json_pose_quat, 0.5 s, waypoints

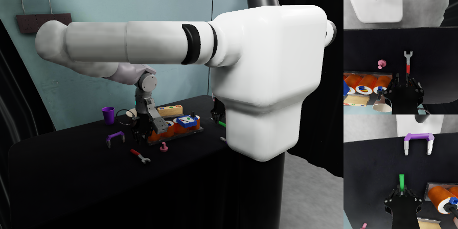R 395 -219 25, -4 -1 -100, -4 100 -1, 14. L 342 223 69, 17 1 -98, -8 100 0, 28. Camera -438 532 525, 80 -46 -39, -50 -87 -1
{"right": {"position": [0.395, -0.219, 0.025], "rotation": [0.021, 0.022, -1.000, 0.004], "gripper": 0.014}, "left": {"position": [0.342, 0.223, 0.069], "rotation": [0.088, -0.038, 0.995, 0.001], "gripper": 0.028}}

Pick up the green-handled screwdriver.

{"right": {"position": [0.409, -0.182, 0.090], "rotation": [-0.085, -0.173, -0.973, -0.127], "gripper": 0.000}, "left": {"position": [0.387, 0.065, 0.189], "rotation": [0.219, 0.053, 0.959, -0.174], "gripper": 0.029}}
